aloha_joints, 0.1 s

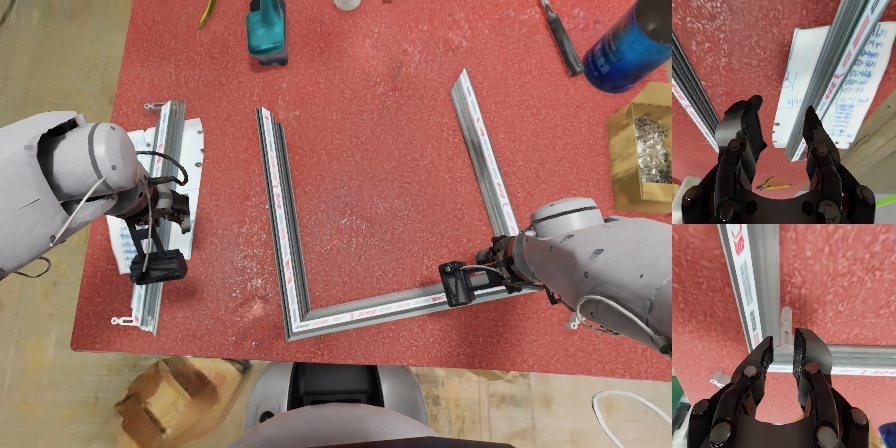R joints 70 -91 -100 -125 -18 -23 -11, 303 -286 55, 0 1 -100, 98 18 0, 20. L joints -62 -62 73 -103 109 -25 47, 400 271 120, -1 0 -100, -13 99 1, 38. Camera 234 -2 753, 22 -1 -97, -4 -100 0
[-1.090, -1.077, 1.266, -1.803, 1.911, -0.444, 0.815, 0.31, 1.215, -1.588, -1.740, -2.190, -0.318, -0.399, -0.197, 0.16]

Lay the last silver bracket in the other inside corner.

[-1.090, -1.077, 1.266, -1.803, 1.911, -0.444, 0.815, 0.32, 1.279, -1.580, -1.771, -2.215, -0.403, -0.421, -0.233, 0.15]
